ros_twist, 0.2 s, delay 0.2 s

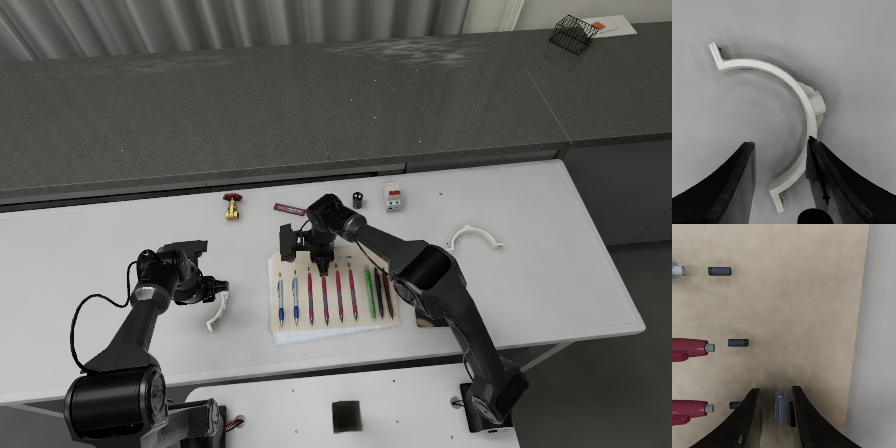R 355 29 18, 3 2 -100, 100 2 3, 13. L 261 294 87, 27 1 -96, 2 -100 0, 29. Camera -109 9 942, 52 -2 -85, -8 -100 -2

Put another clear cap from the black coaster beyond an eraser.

right_twist: {linear: {x: 0.001, y: -0.001, z: 0.060}, angular: {x: 0.07, y: -0.03, z: -0.01}}
right_gripper: {position: 0.012}
left_twist: {linear: {x: 0.000, y: 0.000, z: 0.000}, angular: {x: 0.00, y: 0.00, z: 0.00}}
left_gripper: {position: 0.030}
